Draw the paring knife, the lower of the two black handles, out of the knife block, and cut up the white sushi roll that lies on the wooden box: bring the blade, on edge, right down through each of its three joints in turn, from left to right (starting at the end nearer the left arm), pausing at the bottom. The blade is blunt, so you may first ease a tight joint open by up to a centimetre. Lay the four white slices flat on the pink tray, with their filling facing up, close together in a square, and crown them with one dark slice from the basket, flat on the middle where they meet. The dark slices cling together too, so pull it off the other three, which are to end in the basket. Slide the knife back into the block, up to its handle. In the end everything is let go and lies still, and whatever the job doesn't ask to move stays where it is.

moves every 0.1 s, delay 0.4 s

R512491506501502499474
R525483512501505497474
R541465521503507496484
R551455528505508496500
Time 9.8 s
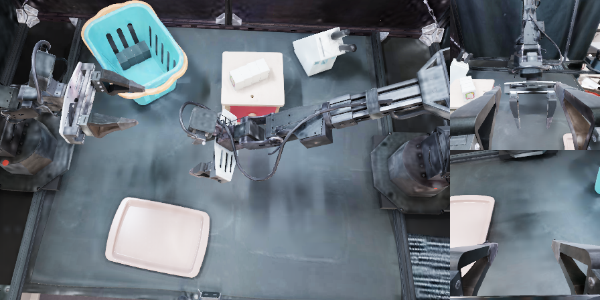C569 R482684318425567500489488401065 L465640323600497495495489401066

R558452534505511495500
R561455536504512495500
R564462538503514494500 L509508510500496504490
R565467540502516494500 L518517521500492507490
R566477544501519494500 L529524534501487511494
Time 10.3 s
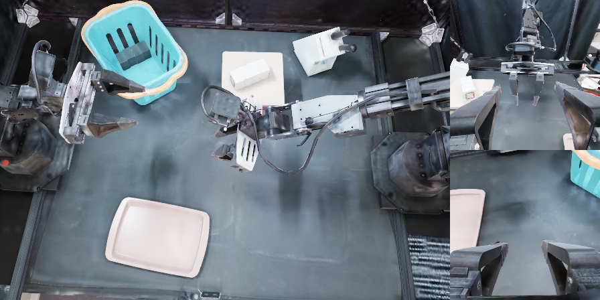C569 R500672325431572510478491403040 L465640323600497495495489401066

R566482546500521495500 L536525545501484513500
R565490549499523495500 L539528548500482514500
R565495550498524495500 L539528549500482514500
R565501551497525495500 L539528548500482513500
R565504551497525495500 L539528549500482513500
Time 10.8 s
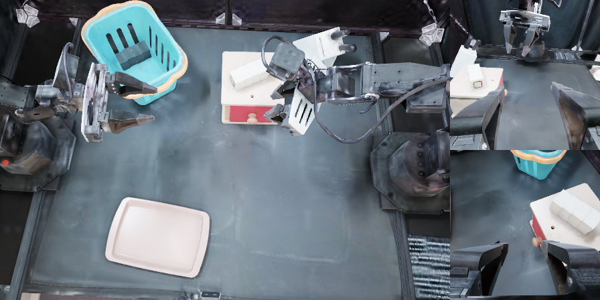C569 R529658341442577527454496411040 L473650331599511506507491401057

R565505551497525495500 L540530544500485510500
R564505550497525496500 L541533540499488507500
R559511550497524496500 L535527531500493502500
R553517550497523496500 L530521524501497499500
R529525539497514497500 L518507516501498497500
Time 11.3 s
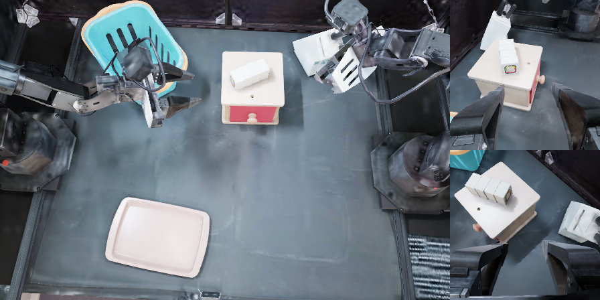C569 R559657362460581543424497435040 L491666349590533530532497405057

R508531529498506499500 L510496510502499497500
R496523515 L505489507501499497500
R497513507 L503488506501499497500
R500505503 L503487506501499497500
R501504502 L502488506501499497500
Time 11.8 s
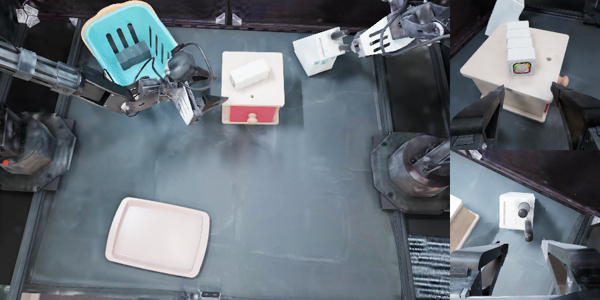C569 R578663379476583550409498458040 L501679356586537534537499407057

R501503502 L501490505
R500502502 L501491504
L501492501
L500494500
L500497500
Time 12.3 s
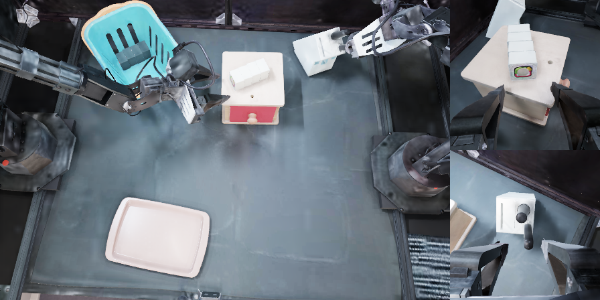C569 R578666381475583549409498458040 L502678357586536535538499407057

hold
hold
hold
hold
R498507506 L508502504
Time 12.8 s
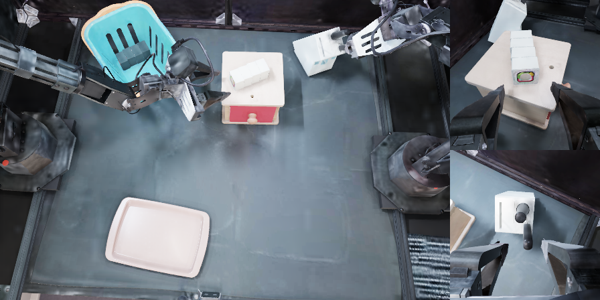C569 R578667381476584549409498458040 L502676358587535535538499408057

R495514511 L515504508
R494520514500500500486 L518509510500499501491
R494524513500500500486 L518513510499500501491
R495524511500500499491 L512512505499500501495
R496523510 L505510503
R498515505 L501507500
R500508501 L501506500
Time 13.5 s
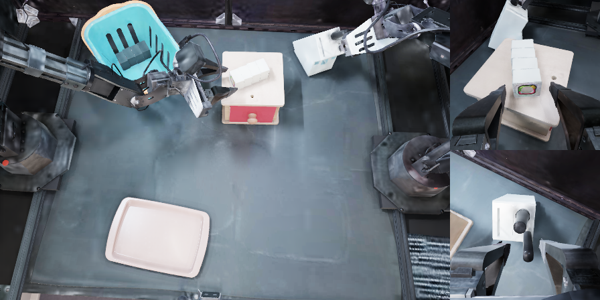C569 R575672386475584549409498458028 L508676360587533536538498408049

R501504499 L500506499
R502503498 L500504499
R502503498 L500503499
R502502498 L500502499
R501501498
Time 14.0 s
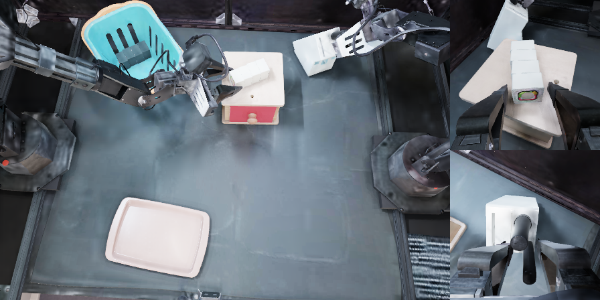C569 R574677389476584549410499457026 L509677361587534536538498408048

hold
hold
hold
R500499500500500500484 L500500500500500501460
R500500500500500500484 L500500500500500500460
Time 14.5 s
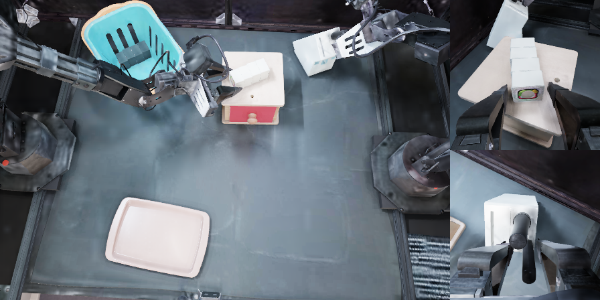C569 R574678389476584549409499458026 L509678361587534536538498408048

R500500500500500500490 L500500500501500500465
L500500500500500500466
L500499500500500500466
hold
hold
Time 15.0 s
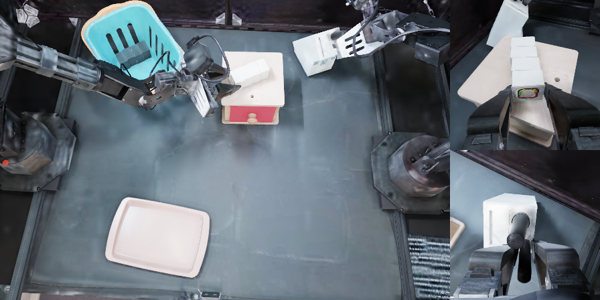C569 R574678389476584549409499458013 L509678361587535536539498408035

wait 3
R502492495
R504485490
R505479487
R505477486
R503476485
R502474486
R501473487
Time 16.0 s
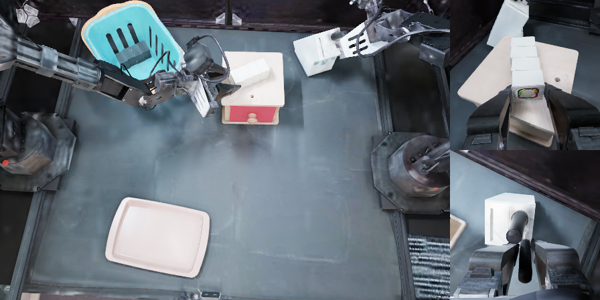C569 R576674386477584549409499458013 L509678361587535536539498408035

R500472487
R500473487
R501474489
R499483494500499501487
R497490498500499501487
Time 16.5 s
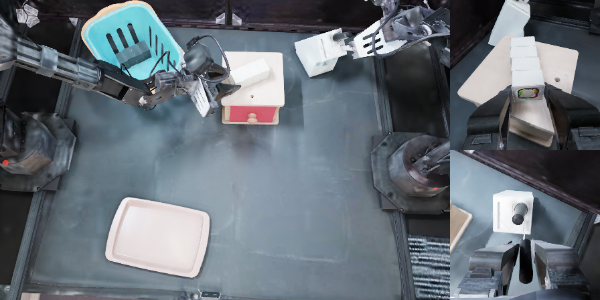C569 R579665379477584549409499459013 L509678361587535536539498408035

R496495500500499500488
R496495502501499500488
R496496502501498500488
R495496502
R496497501
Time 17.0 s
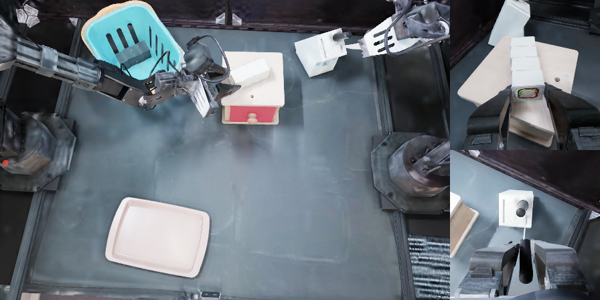C569 R580660376477584549409498459012 L509678361587535536539498408035

R497498500
hold
hold
hold
hold
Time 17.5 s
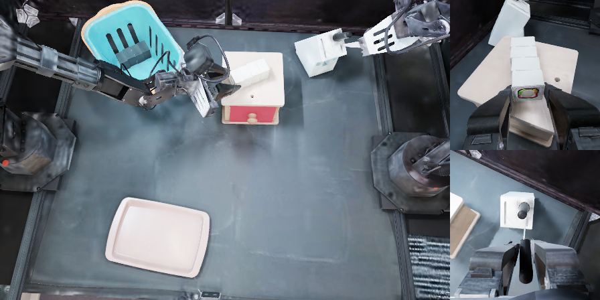C569 R579658376476584549409498458012 L509678361587535536539498408035

R505499488
R509498475
R488498468507500503490
R466502468512500505490
R444503472518497506490
R438503479521496506490
R435503484523496506490
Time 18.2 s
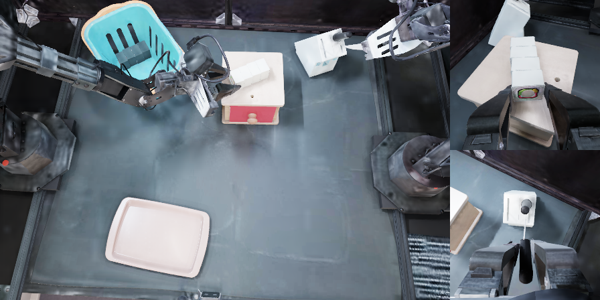C569 R580656371476582552408498460012 L509678361587535536539498408035

R434503486524497506490
R434502487524497506490
R433498488525498507490
R431494488525498508490
R431493487525498509490
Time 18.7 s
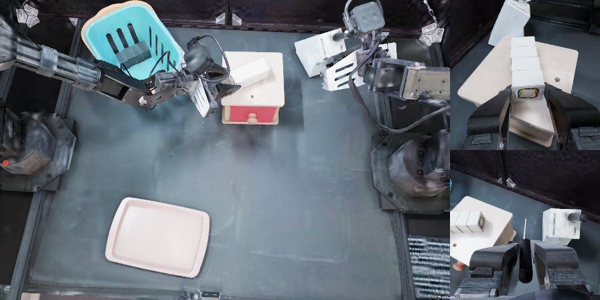C569 R551657361465560572409497458012 L509678361587535536539498408035

R443502489521499508490
R456512491517499507490
R476515497510500505490
R491515500506500503490
R499506502503501502490
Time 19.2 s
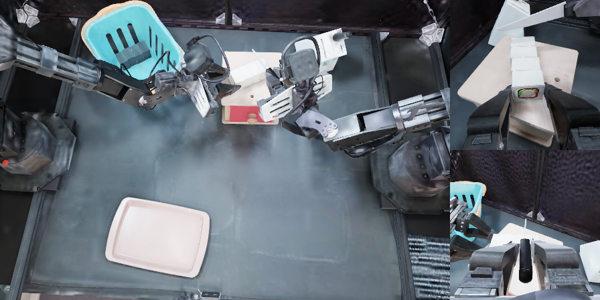C569 R521658356458530586410502456012 L509678361587535536539498408035

R502499502
R503494502
R503492502
R503493502
R503492502
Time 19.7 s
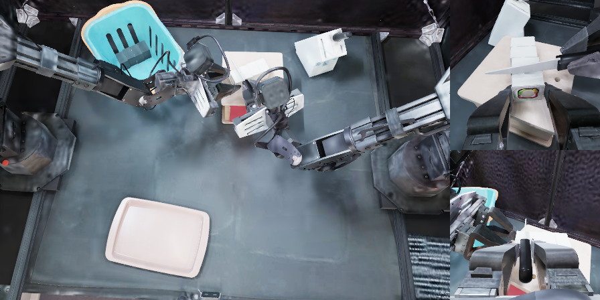C569 R514666355458523588410504456012 L509678361587535536539498408035

R502494501
R502495501
R502497501
R502499500
R502501500
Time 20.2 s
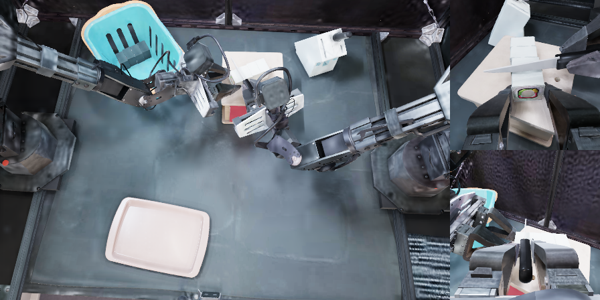C569 R514665355458521588410504456012 L509678361587535536539498408035

hold
hold
hold
R502502502498499499490
R504504503496499499490
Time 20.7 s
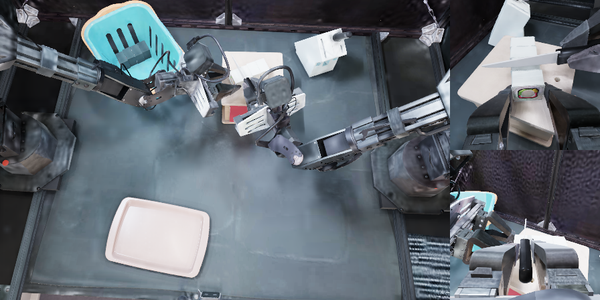C569 R515664355458521588410503456012 L509678361587535536539498408035

R504503504497500499490
R503506504
R502508505
R502508505
R501510505
R502512505
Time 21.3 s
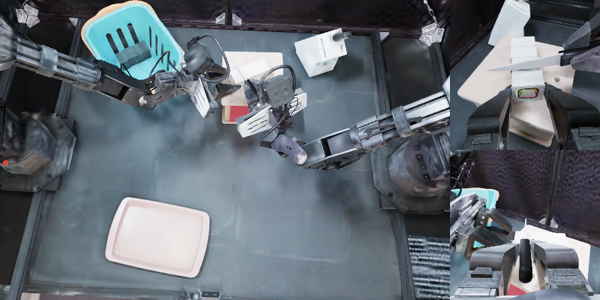C569 R515665354456523587411502454012 L509678361587535536539498408035

R502510506
R501507505
R502506505
R502506505
R502506505
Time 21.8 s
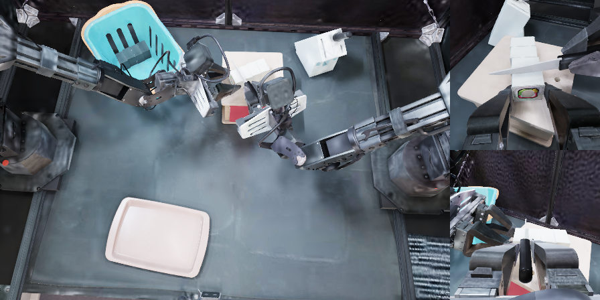C569 R515667354456523587411501454012 L509678361587535536539498408035

R502506505
R502505505
R502504504
R501503503
R501501502
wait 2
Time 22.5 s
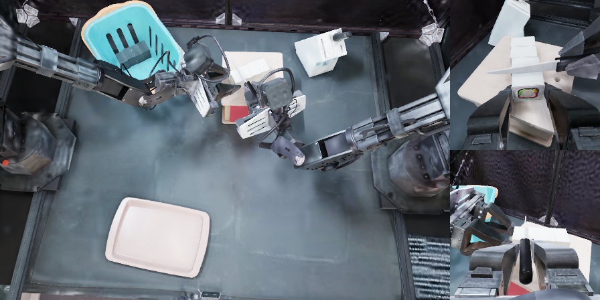C569 R515668355457524587411502455012 L509678361587535536539498408035

hold
R499498499
R499498498
R500498499
R501499499
R502499500
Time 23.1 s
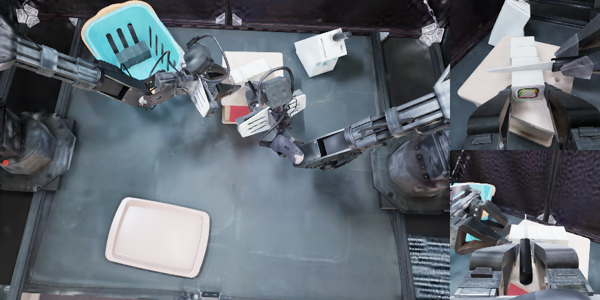C569 R516669356457524587410503456012 L509678361587535536539498408035

R502500500
R502501500
R502503500
R502503500
R502503500
R502502500
R502502500
R502502500
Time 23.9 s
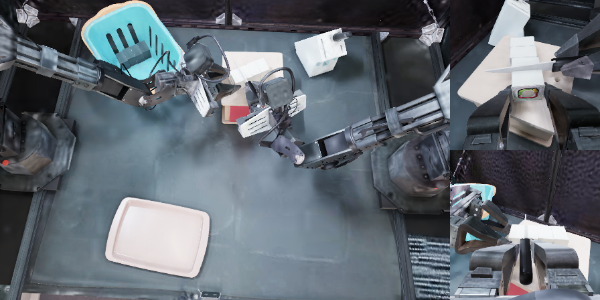C569 R516669356457524587411502455012 L509678361587535536539498408035

R502502500
hold
hold
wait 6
R497497500
R497497500
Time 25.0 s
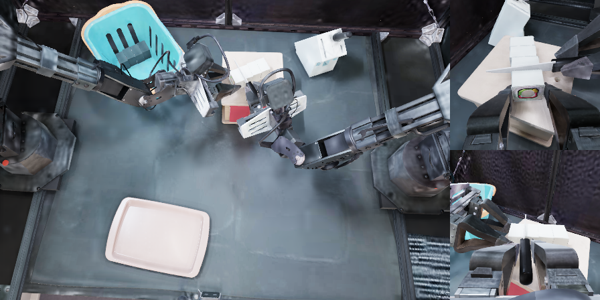C569 R517670356457524587410503456012 L509678361587535536539498408035

R497503500
R498509500
R498513500
R500513500
R500511500
R501507500
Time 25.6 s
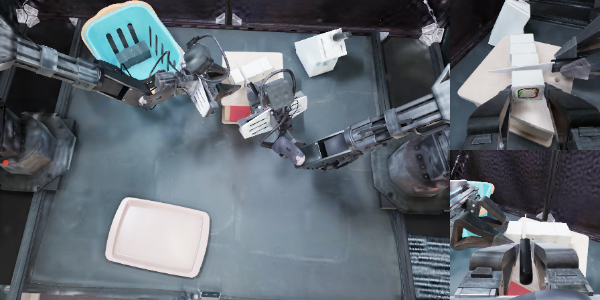C569 R517671356457524587410502456012 L509678361587535536539498408035

R501506500
R501507500
R500507500
R500507500
R501508500
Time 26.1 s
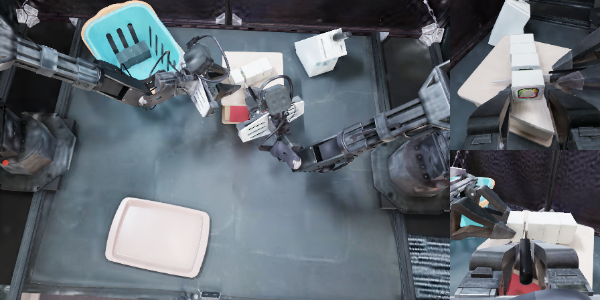C569 R516676356457524587410502455012 L509678361587535536539498408035

R501508500
R501507499
R501507499
R502507499
R501507499
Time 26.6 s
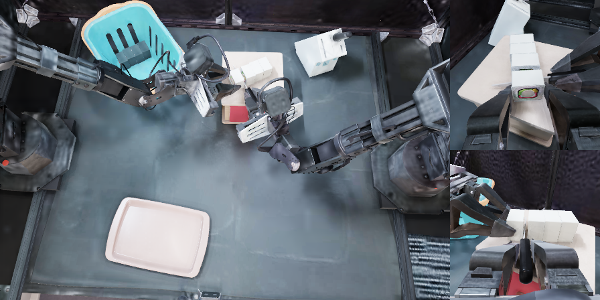C569 R516676356457522587410502456012 L509678361587535536539498408035

R501507499
R502506499
R501506499
R501506499
R501506499
R501506499
R501506499
R501506499
R501506499
R501506499
R501506499
R502506499
R502506499
R502506499
R501506499
R501506499
R501493499
R502480499
R502466499
R501455500
R515458508498500502490 L495486497
R530465516497500502490 L488473494
R537476520497501501490 L481464482497504502490
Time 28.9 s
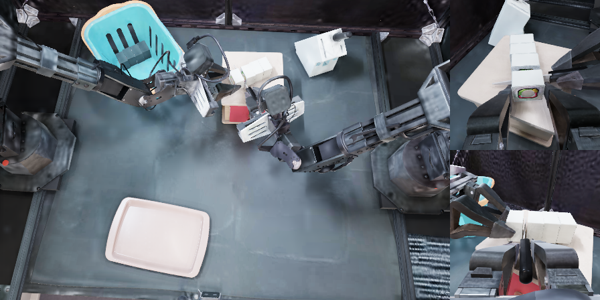C569 R517673356458525587411504455012 L509678361587535536539498408035

R535484518 L476464469493508505490
R521491510 L477482457487512510490
R509495504 L480499449483515513490
R502497501 L482513446482516517490
R500497500 L483517445483517519490
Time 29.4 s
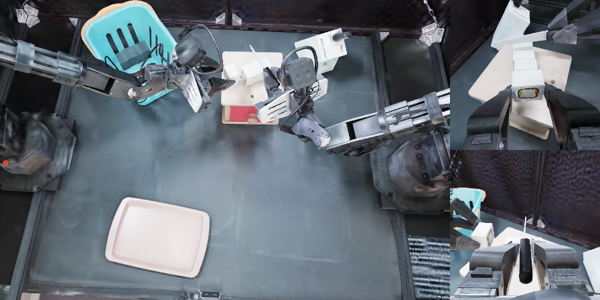C569 R528660361458527587410501456012 L503668357587539532536496407035

R499497500 L483516447486516522490
R500497501 L485512449489517522490
R500497501 L485511451491516523490
R500498501 L486511451492515524490
L486514452494515525490
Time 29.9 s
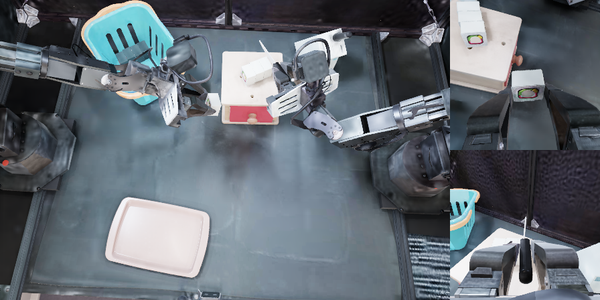C569 R531660362458528587410501456012 L493672334576564499518478404035

L486515453496515526490
L487514455499514527490
L487513456501514527490
L486514456503514527490
L486513457505514527490
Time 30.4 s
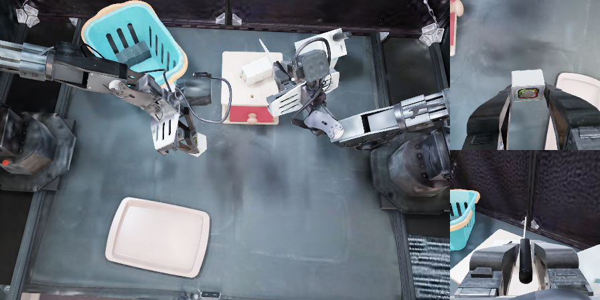C569 R531659362458527587410502456012 L484676314546586477505472404035

L486513458507513527490
L487512459509513526490
L487513459512513524490
L486514460515513523490
L487522464515511519490
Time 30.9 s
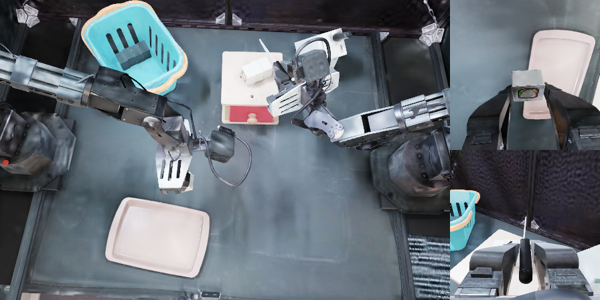C569 R531659362458527587410502456012 L476682296503598478497479402035

L489531468513510517490
L494535482508506510490
L498536492504502505490
L502522499
L501511501
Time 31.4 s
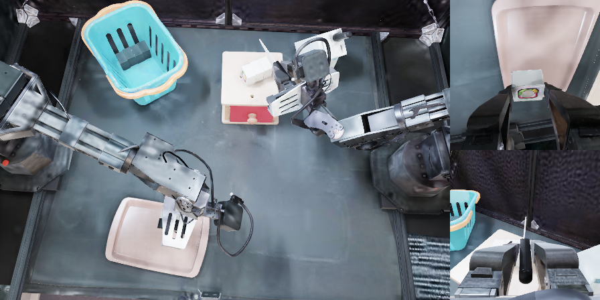C569 R531659362458527587410502456012 L468690280469595501484496401035

L499504502
L499502502
L499502502
L499502502
L499501502
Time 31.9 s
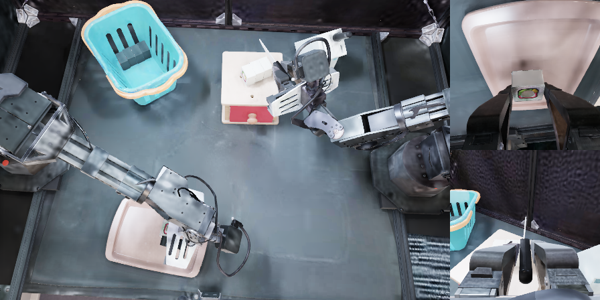C569 R531659362458527586410502456012 L468699277466594505481498402035

L499501501
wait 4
L501505501
L501508502500500499490
L500510502
L501507502
L501507502500500499490
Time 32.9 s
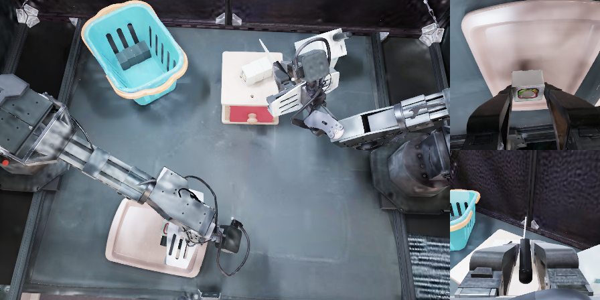C569 R531659362458527586410502456012 L468699278465594505482499402035

L501508503
L501509503
L501509503500500499490
L501505502
L501503502
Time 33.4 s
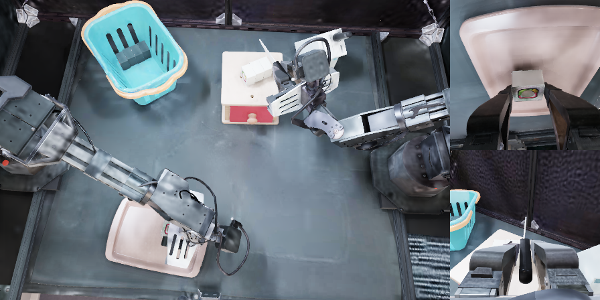C569 R531659362458527587410502456012 L468703278467594505482499402035

L500501501
hold
hold
hold
L500500501499500500514
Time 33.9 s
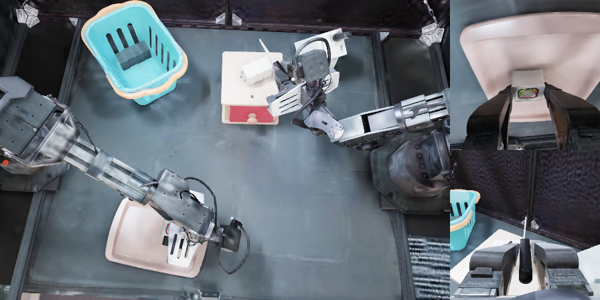C569 R531659362458527587410502456012 L468705278467594505483500402035

L500500501499500500509
L501500501500500500507
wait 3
L505486498
L509472498
L506456501498499497500
L501445505497498495500
L504448516493495488500
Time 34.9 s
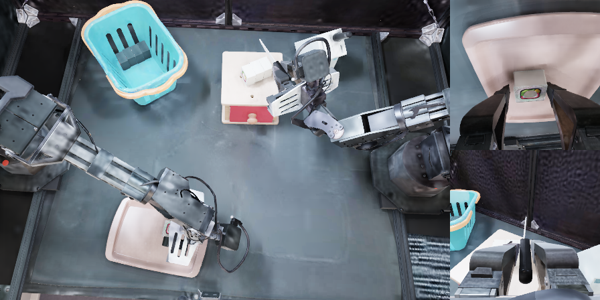C569 R531659362458527587410502456012 L468704279467594505483499402044

L506459526489492484500
L510473535487490479512
L512480539486488477512
L513483538488488475508
L513484537490488474500
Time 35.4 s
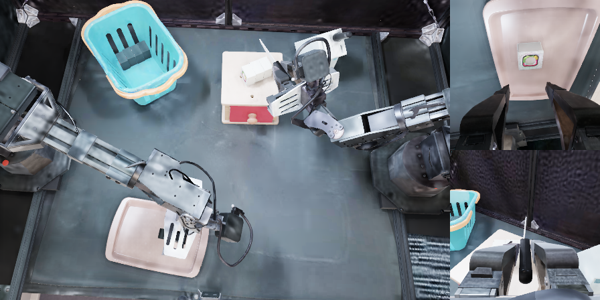C569 R531659362458527587410502456012 L470688283475597498486494401044

L513485537492488473500
L512486538494488473500
L513485539497488473500
L513486540499487473500
L513486541501488473500
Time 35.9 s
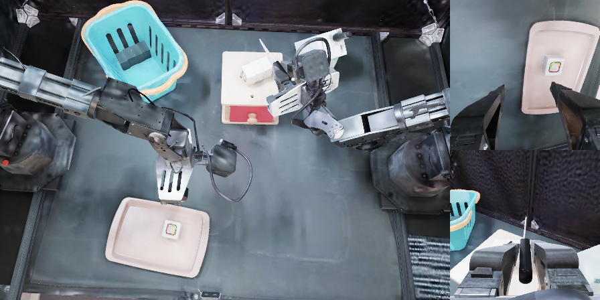C569 R531659362458527587410502456012 L477681299512597479498479402055

L513486542503487473500
L514486544505487474500
L514486545507486475500
L514486547509486476500
L514486548511486477500
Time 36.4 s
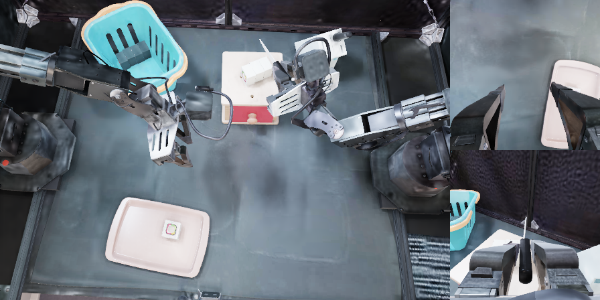C569 R531659362458527587410502456012 L484676317553583482506475403055

L513485550514485478500
L513485551515484479500
L515488551517484482500
L517495551516484485500
L523511544512487490500
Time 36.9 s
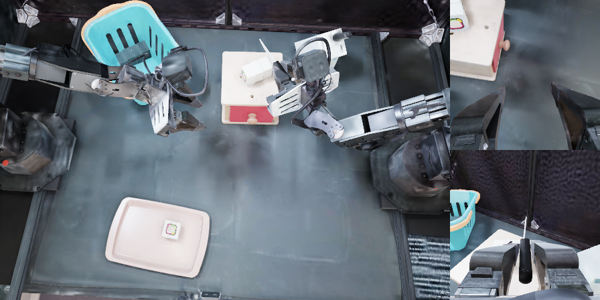C569 R531659362458527587410502456012 L491670337580559505518483403055

L528522537509491493500
L530526525505496497500
L529525517502498498500
L519515509
L510507505
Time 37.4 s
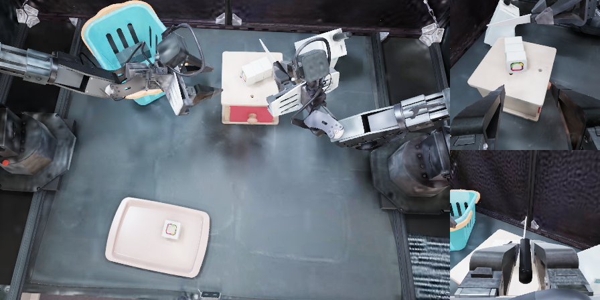C569 R531659362458527587410502456012 L501669357587537532535497406055

L505501502
L503500502
L503500502
L503500502
L502500502
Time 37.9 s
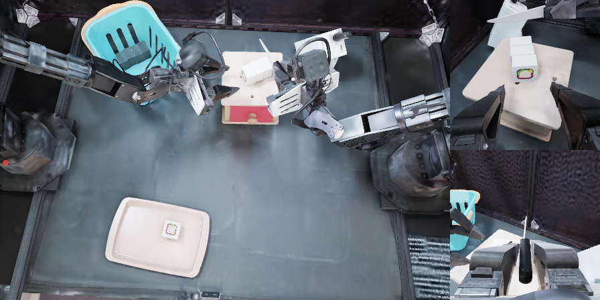C569 R531659362458527587410502456012 L507675360587536533536498407055

hold
hold
hold
hold
hold
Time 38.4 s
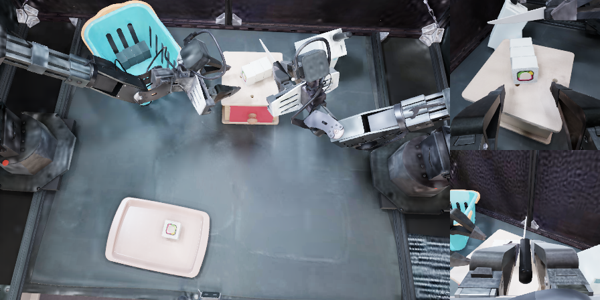C569 R531659362458527587410502456012 L508675361587535534537498407055

R492503496499499499490 L506502503
R486505494 L511504505500499500500
R483507492 L512505507
R485507492500498500490 L510504505501498500500
R489508492 L509503505501499500494
R492509493 L507504503501499501494
R494509494 L507503503
R494508493 L507503502
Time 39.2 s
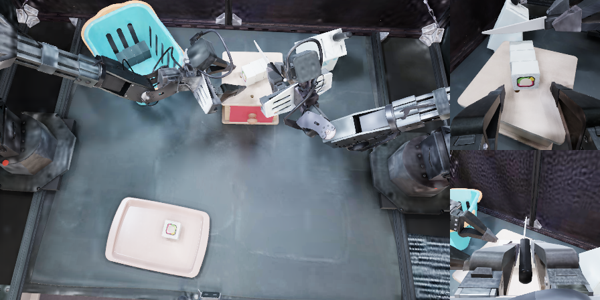C569 R526661362458528586410502456012 L512677362587535535538498408055

R494508493 L507502502
R495508494 L506503502
R496505494 L504502502
R497502495
R497501495
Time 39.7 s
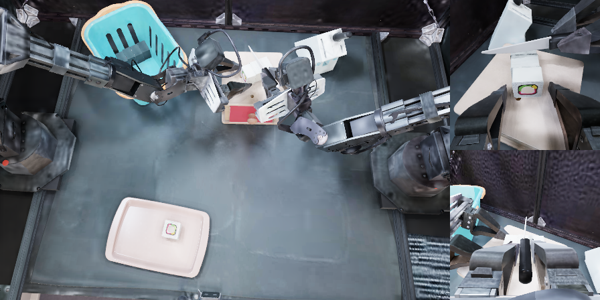C569 R524664361457528586411502455012 L515678364587535536539498408050

R497500495
R498501495 L499499500500501500460
R498501495 L500499500500501500460
R498501496 L499499500500500500463
L499499500500500500466
